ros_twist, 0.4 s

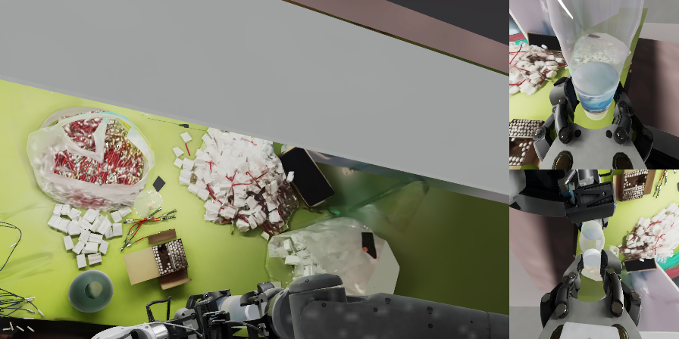R 265 -86 242, 0 0 -100, 97 23 0, 31. L 266 -91 92, 39 -91 -14, -92 -40 0, 65. Camera 267 239 1067, 28 -34 -90, 5 -93 37

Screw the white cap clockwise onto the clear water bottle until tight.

right_twist: {linear: {x: 0.001, y: 0.000, z: -0.003}, angular: {x: 0.00, y: 0.01, z: -0.84}}
right_gripper: {position: 0.000}
left_twist: {linear: {x: 0.001, y: 0.000, z: -0.001}, angular: {x: 0.00, y: 0.00, z: 0.00}}
left_gripper: {position: 0.024}
